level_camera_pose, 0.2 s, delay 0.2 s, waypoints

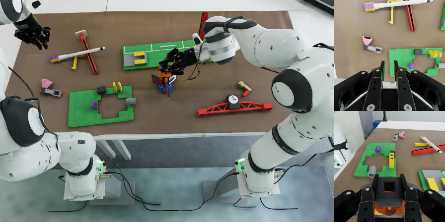R -26 906 643, -93 34 -15, -15 1 99, 37. L -516 772 652, 0 100 -1, 100 0 9, 21. Camera 1089, -1 91 42, 100 1 0
R493727411407534485485501599037 L371693413500600499600500509021

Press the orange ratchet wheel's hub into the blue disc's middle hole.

R494731410407534486484500599000
